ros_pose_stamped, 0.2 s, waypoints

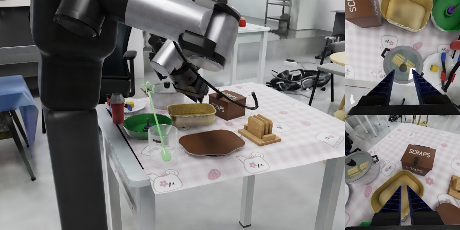R 382 31 79, 56 47 -68, 59 -81 -6, 18. L 347 244 113, 4 -25 -97, -99 -14 0, 51. Camera -142 -1011 495, 35 86 -37, 93 -38 -1
right_pose: {position: {x: 0.3822, y: 0.0308, z: 0.0788}, orientation: {x: -0.876, y: -0.273, z: -0.368, w: 0.151}}
right_gripper: {position: 0.0181}
left_pose: {position: {x: 0.3465, y: 0.2437, z: 0.1130}, orientation: {x: 0.748, y: -0.651, z: 0.098, w: 0.084}}
left_gripper: {position: 0.0512}

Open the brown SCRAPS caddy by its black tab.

right_pose: {position: {x: 0.4013, y: 0.0288, z: 0.0758}, orientation: {x: -0.848, y: -0.289, z: -0.412, w: 0.167}}
right_gripper: {position: 0.0194}
left_pose: {position: {x: 0.3464, y: 0.2436, z: 0.1130}, orientation: {x: 0.748, y: -0.651, z: 0.099, w: 0.084}}
left_gripper: {position: 0.0502}
